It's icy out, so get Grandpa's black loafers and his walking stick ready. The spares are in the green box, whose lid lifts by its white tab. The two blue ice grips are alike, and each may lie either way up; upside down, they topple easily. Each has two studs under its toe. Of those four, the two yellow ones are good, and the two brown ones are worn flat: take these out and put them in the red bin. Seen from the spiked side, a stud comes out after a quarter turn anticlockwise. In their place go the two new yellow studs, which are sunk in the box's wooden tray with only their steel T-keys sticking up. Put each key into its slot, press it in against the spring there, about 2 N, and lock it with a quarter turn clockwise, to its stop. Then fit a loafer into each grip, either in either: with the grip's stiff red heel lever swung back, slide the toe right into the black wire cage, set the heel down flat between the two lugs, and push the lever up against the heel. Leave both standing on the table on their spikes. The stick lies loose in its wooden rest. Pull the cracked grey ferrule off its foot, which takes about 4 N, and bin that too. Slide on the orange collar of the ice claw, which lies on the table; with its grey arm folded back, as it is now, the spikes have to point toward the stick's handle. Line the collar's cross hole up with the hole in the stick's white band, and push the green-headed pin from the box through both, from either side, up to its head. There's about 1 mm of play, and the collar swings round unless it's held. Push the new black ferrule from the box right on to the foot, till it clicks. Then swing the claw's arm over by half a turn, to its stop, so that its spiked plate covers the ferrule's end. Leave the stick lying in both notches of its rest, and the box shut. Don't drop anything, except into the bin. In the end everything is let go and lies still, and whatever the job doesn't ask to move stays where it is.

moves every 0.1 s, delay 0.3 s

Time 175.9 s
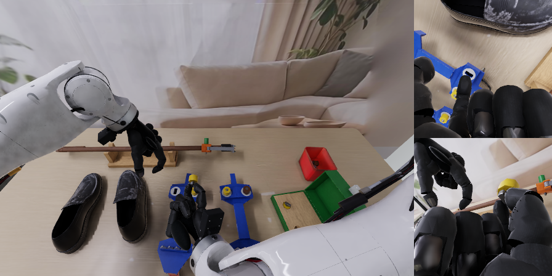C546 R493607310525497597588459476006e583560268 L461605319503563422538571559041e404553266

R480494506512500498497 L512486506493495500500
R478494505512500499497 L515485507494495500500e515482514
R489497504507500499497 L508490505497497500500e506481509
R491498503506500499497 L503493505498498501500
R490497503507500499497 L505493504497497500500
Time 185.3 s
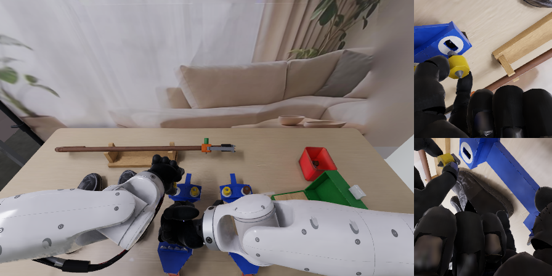C546 R483629292488597521597515483041e598564256 L478627320527596501498499600019e394552258

R498514502
R498516503
R499514503
R499510502
R499507501
R499506501
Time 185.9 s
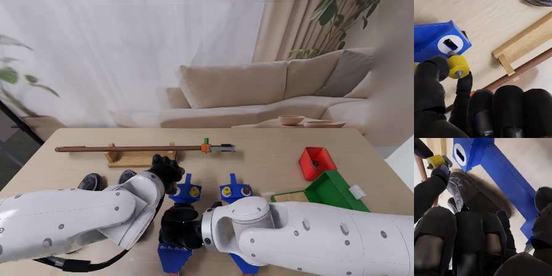C546 R482633293489597521597515484041e597565256 L478627321527596501498499600019e395552258

R499507502
R499508502
R499508502
R500505501
R500502500500500499460
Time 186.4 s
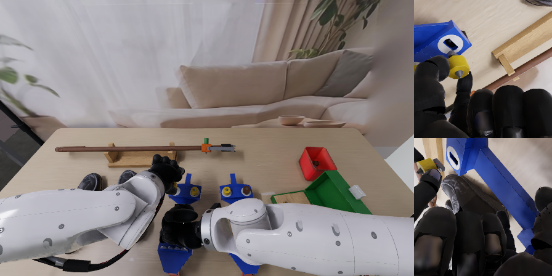C546 R482637293489597521597515484041e595567257 L478627321527596501498499600019e395552258

R500501500500500500460
R500500500500500500477
R500500500500500500477
R500500501500500500477
hold
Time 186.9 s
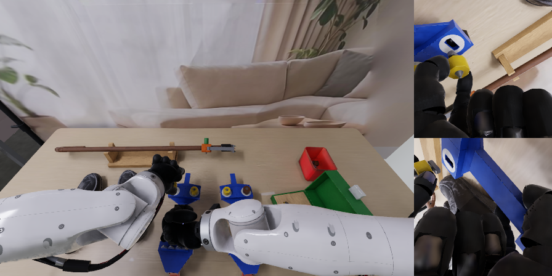C546 R482638293489597521598515484026e594567257 L478627321527596501498499600019e395553258

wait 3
L500503501
L500506501499499500490
L499507500
L499507500498499501490
L499508501
L500507500498499501490e502512496
L500505499e501511495
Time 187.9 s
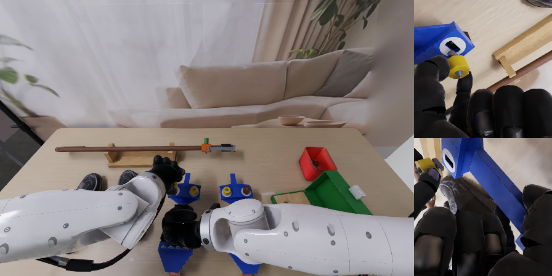C546 R482638294489597521598515484026e594567257 L478629321527596501498500600019e395554258

L500502499
hold
hold
hold
hold
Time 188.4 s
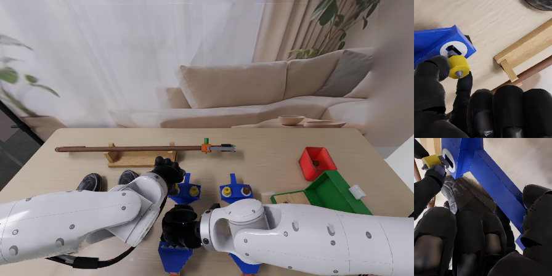C546 R482638294489597521598515484026e594567257 L478631321526597500497501600019e396557257

L499502500502497500490
L498504499505494501490
L501507497503497501490
L502509496e502513493
L501507499e500515491
L499509498
L500500500500500500490
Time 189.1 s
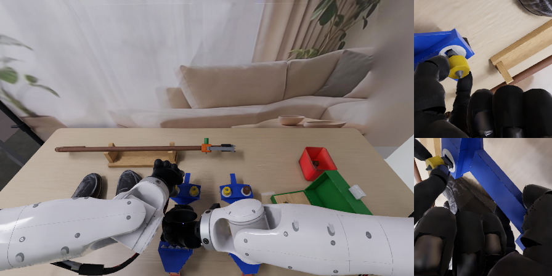C546 R482638294489597521598515484026e594567257 L477632321525597505492497600019e397558257

L500500500
hold
hold
hold
L500498500497504496490
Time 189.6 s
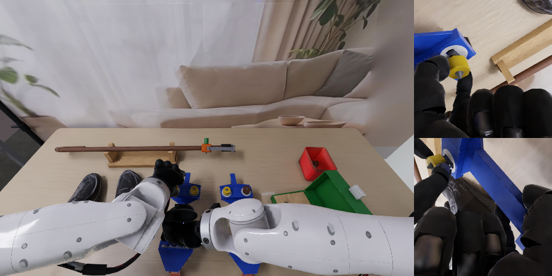C546 R482638294489597521598515483026e594567257 L478632322525597505492496600019e397561255

L500497499493508492490
L498498501494505493490
L499501501497502496490
L499505500
L499508499
L500500500
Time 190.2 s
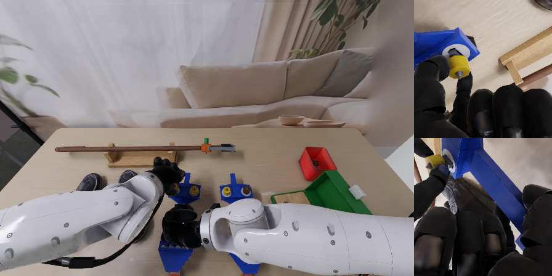C546 R482638294489597521598515484026e594567257 L478632321533594496500504600019e394560252

L500500500500500500490
hold
hold
hold
hold
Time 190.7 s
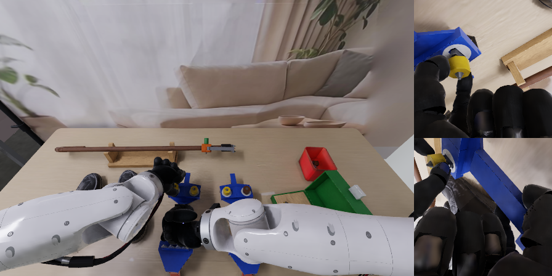C546 R482638294489597521598515483026e594567257 L479633322534594496501504600019e394561252

L499498500501498497490
L498497500502496495490
L498496500502496495490
L498498499501496495490
L499502498501498496490
L500506498
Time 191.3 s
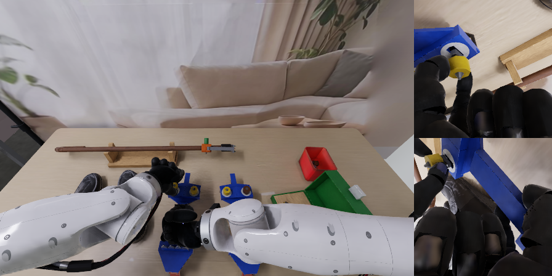C546 R482638294489597521598515484026e594567257 L478632322538593499498502600019e393561250

L500508498
L499509499
L500500500500500500490
L500500500
hold
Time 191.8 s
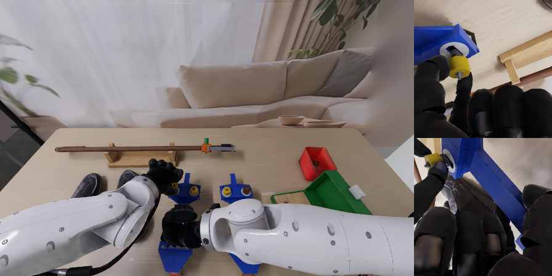C546 R482638294489597521598515484026e594567257 L478632323542591503496499600019e392563248

hold
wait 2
L501500498499501499490
L501499496499502497490
L500499496499502497490
L500498496498502497490
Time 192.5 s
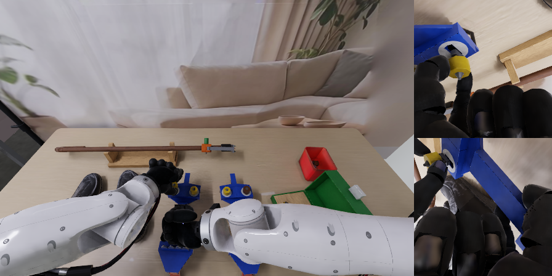C546 R482638294489597521598515484026e594567257 L478632323543590501496500600019e392563248

L501501496
L500504498
L500507499
L499510498
L500500500500500500490
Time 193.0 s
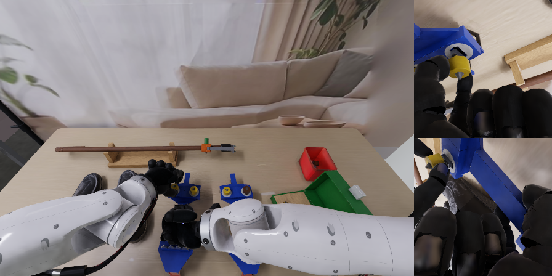C546 R482638294489597521598515484026e594567257 L478632321546589499499502600019e391562247

L500500500
hold
hold
hold
L498500499501499499490
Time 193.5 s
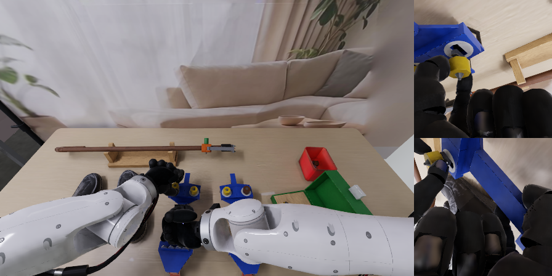C546 R482638294489597521598515484026e594567257 L479632322547588499499501600019e391563247

L497499498
L497501498501499499490
L498503498
L498506498
L498508498
L500500500500500500490
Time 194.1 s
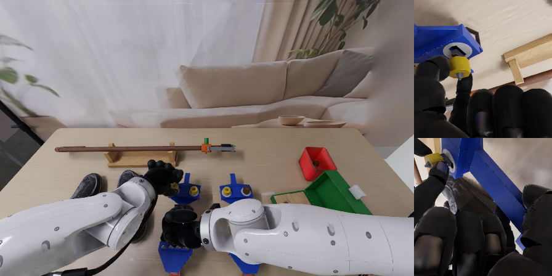C546 R482638294489597521598515484026e594567257 L478632322548588501498500600019e391563246

L500500500
hold
hold
hold
L499500498499500499490
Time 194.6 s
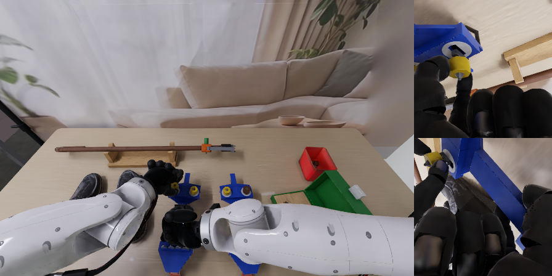C546 R482638294489597521598515484026e594567257 L478632322548588502498499600019e391563246

L499499497498500498490
L498499496498500497490
L498498495498501497490
L499501497
L500503499
L500507499
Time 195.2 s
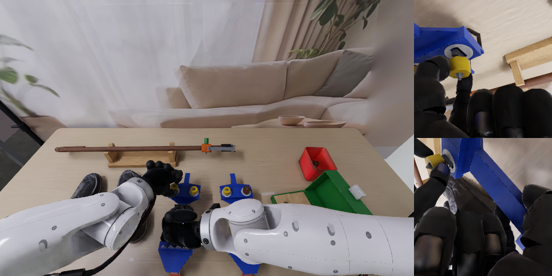C546 R482638294489597521598515484026e594567257 L478632321551586499498502600019e390563245

L500509498
L500506498
L500506498
L500508498
L501506498
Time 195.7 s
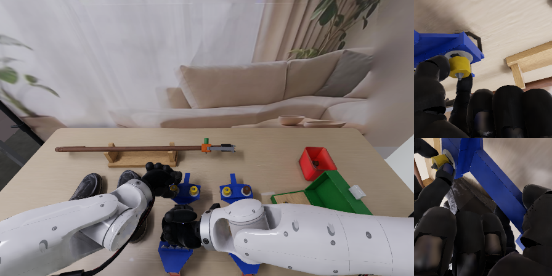C546 R482638294489597521598515484026e594567257 L478634321551586499499502600019e390564244

L500505498
L500500500
hold
hold
hold
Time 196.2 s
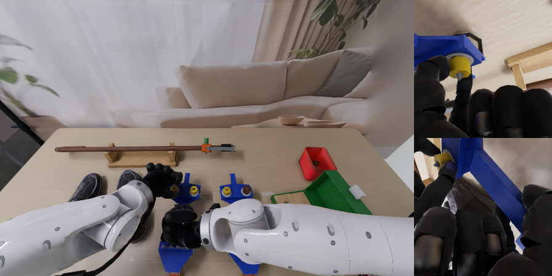C546 R482638294489597521598515484026e594567257 L478635321552586499499502600019e390564244

hold
L500501498500507499490
L499502497499514499490
L499502497499518499490
L499501497500519500490
L498501497500519500490
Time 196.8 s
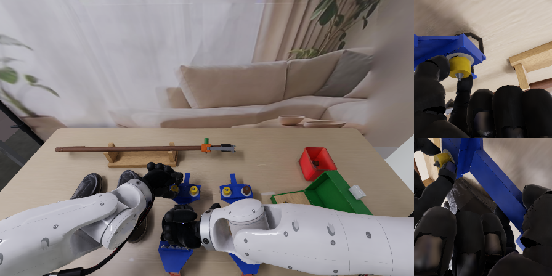C546 R482638294489597521598515484026e594567257 L478635321552585494509502600019e390563245

L498502498499519499490
L498502499499519499490
L498502499500519500490
L498502499500519500490
L498502500500519500490
